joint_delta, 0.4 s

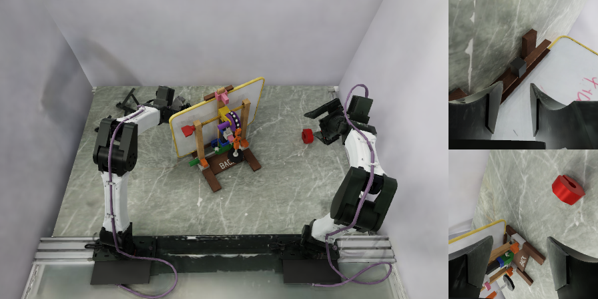R joints -19 88 65 -23 -24 46, 400 -348 176, 74 17 -65, -51 -50 -70, 78. L joints -14 127 91 -20 43 -53, 449 58 75, 24 -76 -61, 32 -53 79, 39. Camera -180 -11 963, 51 -2 -86, -1 -100 1

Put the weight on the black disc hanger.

R434555445549436571501 L500500500500500500501
